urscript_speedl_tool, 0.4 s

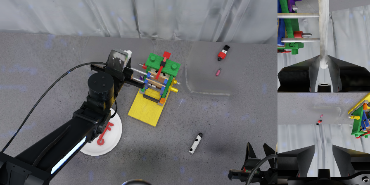R 279 492 20, 8 59 80, -100 1 9, 37. L -38 583 297, 35 32 88, -93 -2 37, 15. Camera 768, 0 95 31, 100 0 0

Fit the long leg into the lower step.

speedl(in_tool([0.000, 0.000, 0.000, 0.00, 0.00, 0.00]), a=5) # right
rq_move(140) # right
speedl(in_tool([0.001, -0.027, -0.001, 0.01, 0.00, 0.00]), a=5) # left
rq_move(255) # left
